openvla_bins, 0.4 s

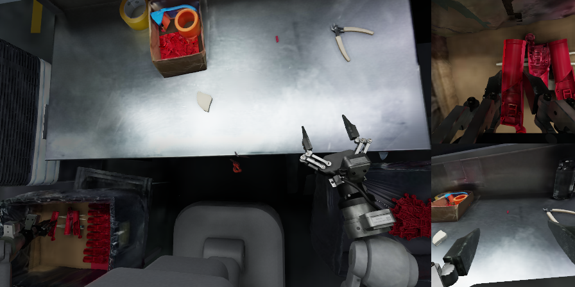R 243 -48 580, -19 -90 40, 95 -27 -14, 88. L -749 357 1178, 5 -11 99, 99 9 -4, 26. Camera 781, -20 -11 -97

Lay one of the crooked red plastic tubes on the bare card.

128 128 128 128 128 128 255 128 129 128 128 128 127 46
